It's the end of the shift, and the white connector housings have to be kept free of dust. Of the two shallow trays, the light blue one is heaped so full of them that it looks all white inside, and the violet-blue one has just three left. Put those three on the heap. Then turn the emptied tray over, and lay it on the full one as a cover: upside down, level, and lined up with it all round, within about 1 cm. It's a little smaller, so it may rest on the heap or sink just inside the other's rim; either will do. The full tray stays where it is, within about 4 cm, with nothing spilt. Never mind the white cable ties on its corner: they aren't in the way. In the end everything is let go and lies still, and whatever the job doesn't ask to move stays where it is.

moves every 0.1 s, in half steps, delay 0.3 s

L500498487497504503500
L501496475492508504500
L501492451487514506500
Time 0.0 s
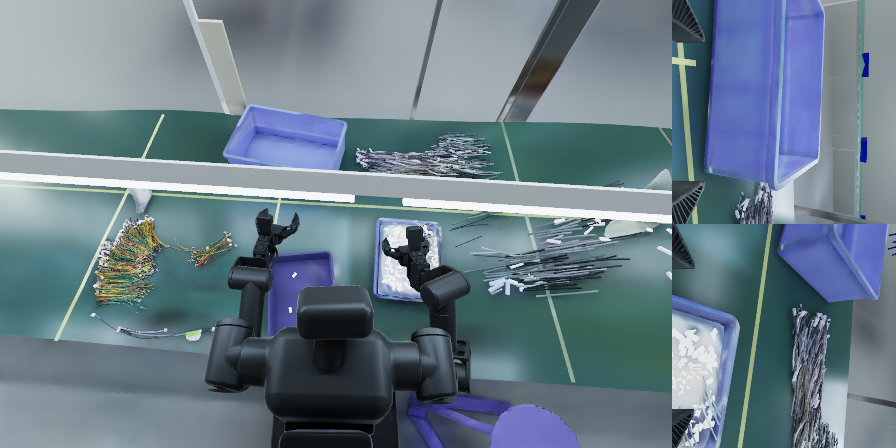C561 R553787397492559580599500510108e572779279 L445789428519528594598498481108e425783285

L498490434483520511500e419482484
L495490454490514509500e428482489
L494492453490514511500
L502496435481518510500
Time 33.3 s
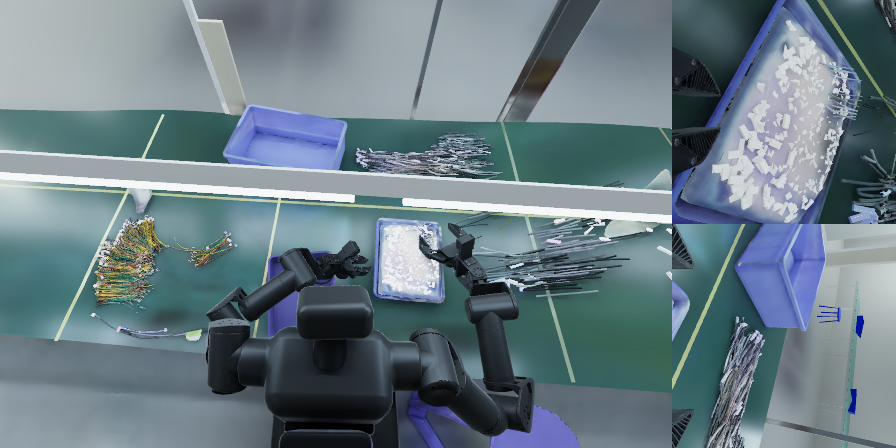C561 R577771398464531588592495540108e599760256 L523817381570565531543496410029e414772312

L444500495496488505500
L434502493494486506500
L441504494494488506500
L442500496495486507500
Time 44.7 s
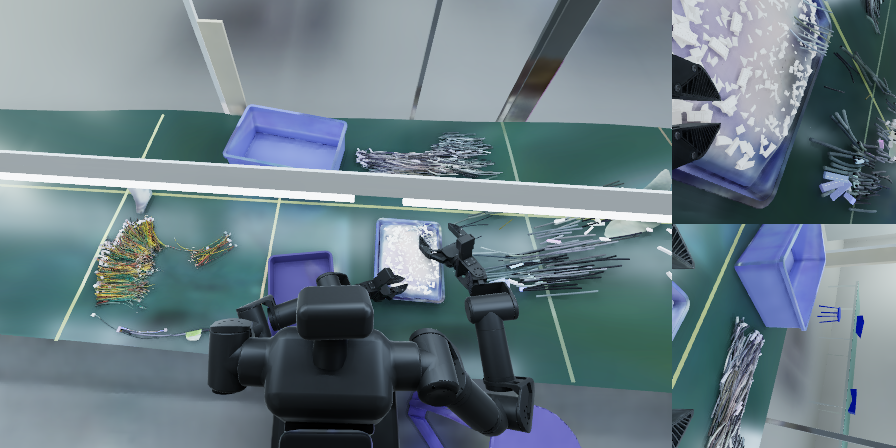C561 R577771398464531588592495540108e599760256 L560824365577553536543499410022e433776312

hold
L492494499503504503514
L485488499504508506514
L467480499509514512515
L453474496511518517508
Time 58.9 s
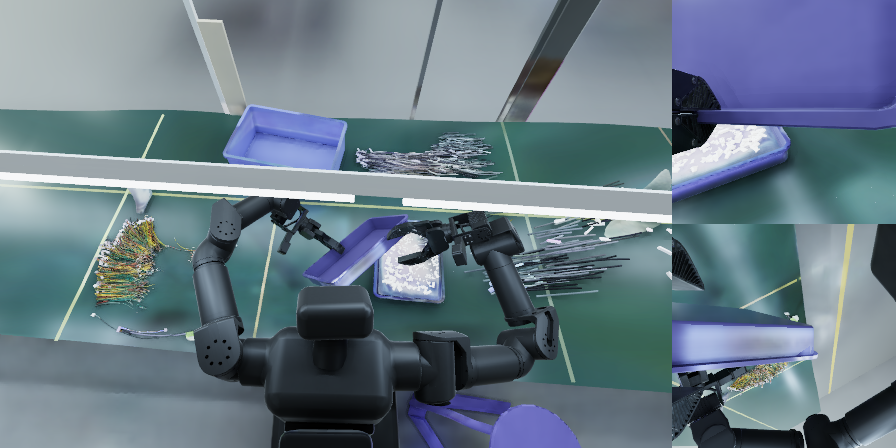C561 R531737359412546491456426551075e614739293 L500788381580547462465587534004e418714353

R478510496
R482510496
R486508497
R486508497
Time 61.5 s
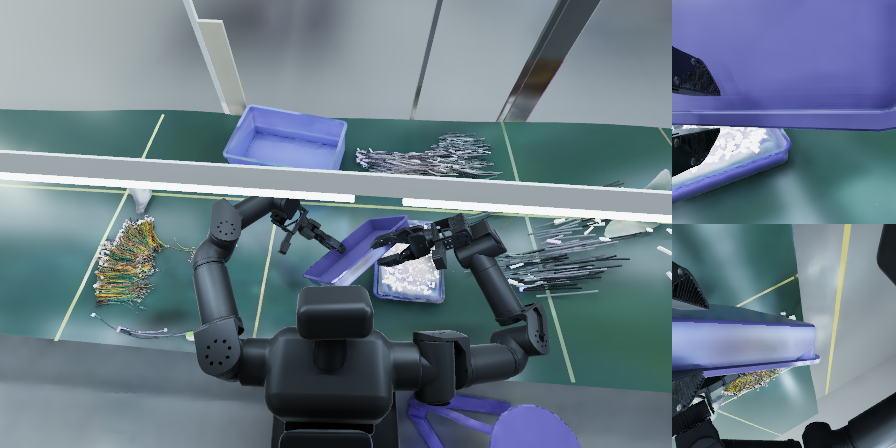C561 R521742358412545490456426551052e612742295 L501788381580546462466588534030e418714353

L477490511500500500505
L458480521500500500509
L446470527500500500506
L460480524
R499502502497504497490 L463484519499496502500
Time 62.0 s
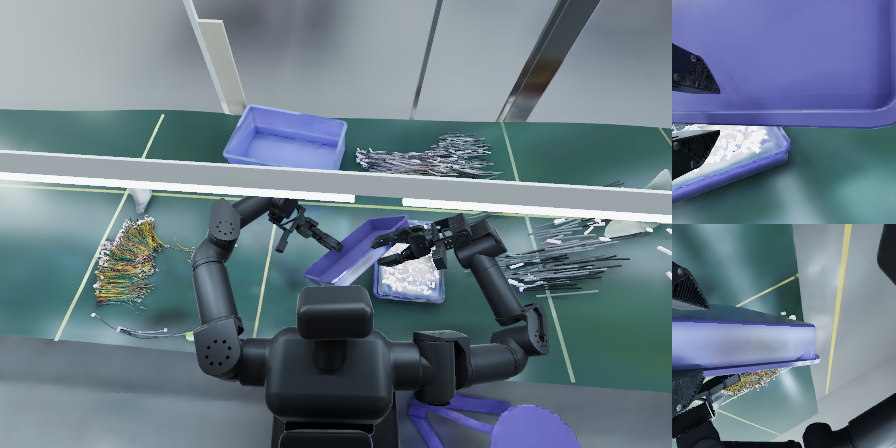C561 R521742358411545490456426551052e612742295 L496785382580545461467588533036e417713352

R500504506493508495490 L454482515496496501500
R500506511488516491490 L460490511493492502500
R500508517483524488490 L477502500491490501500
R502510518480526484490 L486508491488488498506
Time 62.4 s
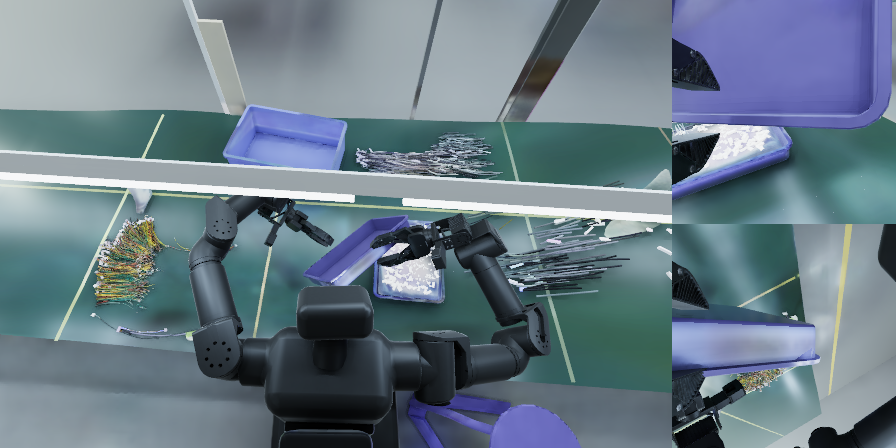C561 R521743359412547491456428554052e613740294 L487781387581544461466589532039e415710352

R502510518478526484490 L488514485485488499506
R504510518478526486490 L489514483485488499529
R505510521479526488490 L491512484487488500526
R506512525476526489490 L490514486487488500540
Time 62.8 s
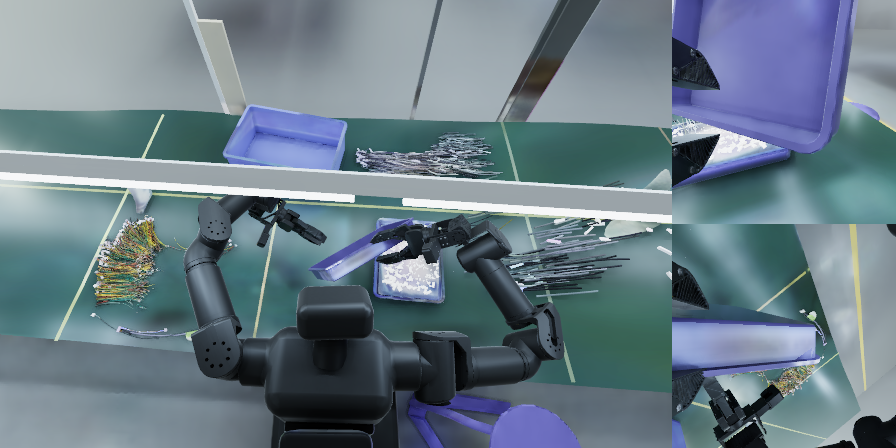C561 R522745363417555500462441572052e617734291 L483781386584542465464591522044e411711351

R507512528476526491490 L491512484486488497530
R509510529477526494490 L491512484486488497534
R509512529477528494490 L489514483485488499522
R513514530476528496490 L491514484485488499513
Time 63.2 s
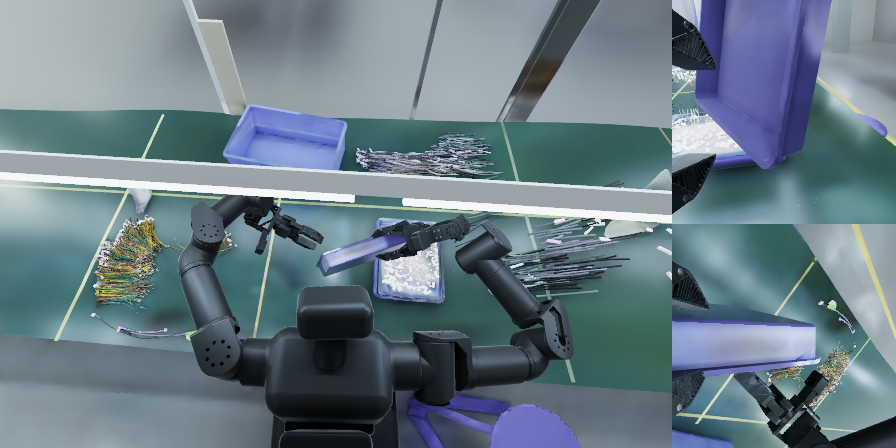C561 R523748369422562506474458587052e618729292 L481783384587538470463592510086e407713349

R514514531475526498490 L489514483485488499500
R518516534475526499490 L489514483487488500500
R521516535475526499490 L489514483487488500500
R523518536474528501490 L489514483486488497500
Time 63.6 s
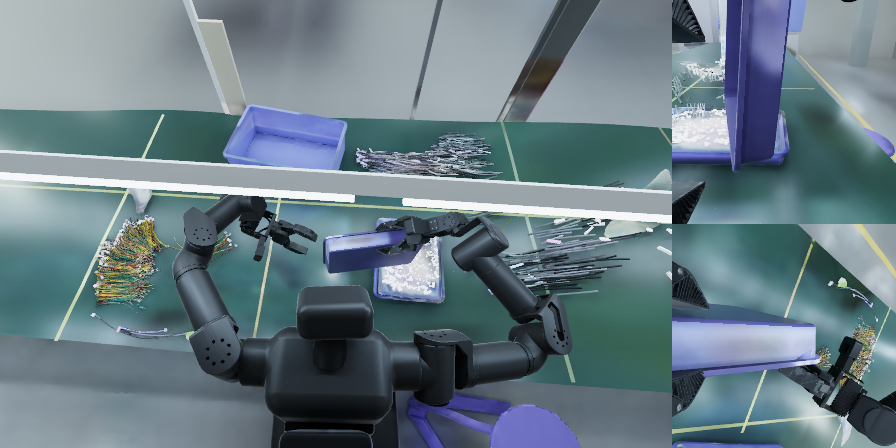C561 R527751375427567510492476597052e617729296 L479785382590535474464593498109e402716346

R523518536474528501490 L489516483485488499500
R528522535473528503490 L489516483487488500500
R531522532475526506490 L490514486487488500500
R535526532476528508490 L490516486485488499500
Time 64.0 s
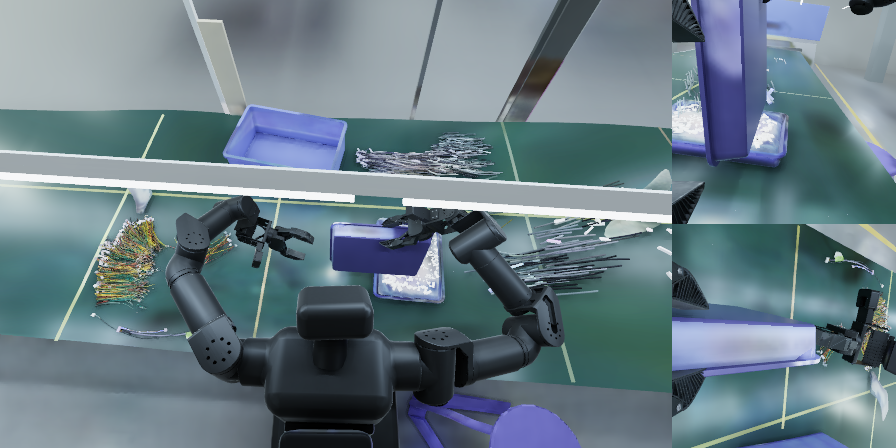C561 R532756382429570512512495599052e615730301 L477787379593532480465593486109e397718343

R535526532476528508490 L491516484485488499500
R539526529473528509490 L489516483487486500500e471514475
R539526529475528510490 L489514483487486500500e471514475
R543526528476528513490 L488512485486488497500
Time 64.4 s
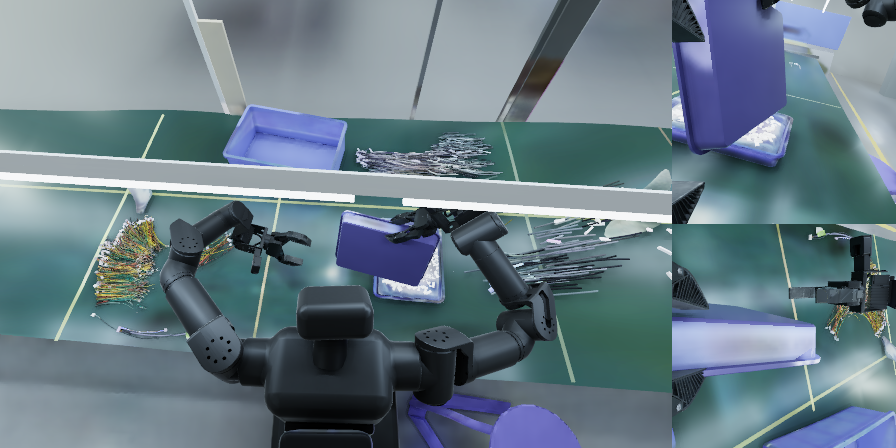C561 R539761389429569514532514594052e613732304 L475789377594529485468591475109e392719340

R545524523476528515490 L491512484486488497500
R548528520476530515490 L489516483487488500500
R546528519477530515490 L489516483487488500500
R548528515479528518490 L491514484485488499500
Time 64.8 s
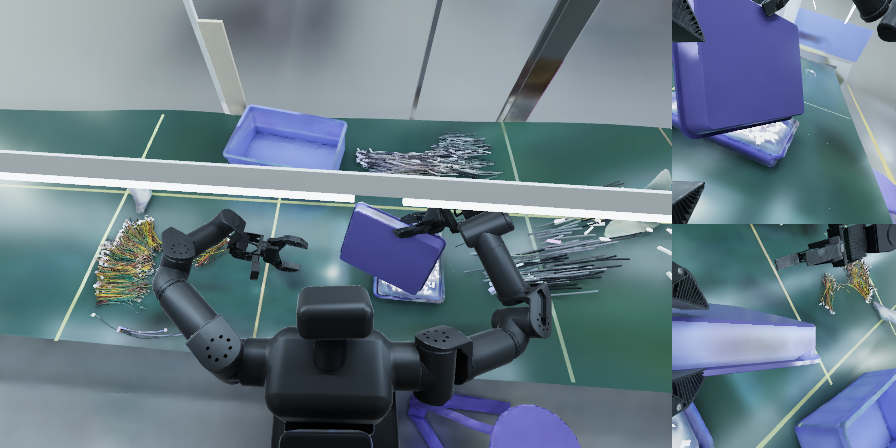C561 R548766394426566517548533581052e611734306 L473791374596527492472589464109e387721335

R547530513479528518490 L489516483485488499500
R550536509479530518490 L489516483487488500500
R547538506482528521490 L489514483487488500500
R548540502481528523490 L491514484485488499500
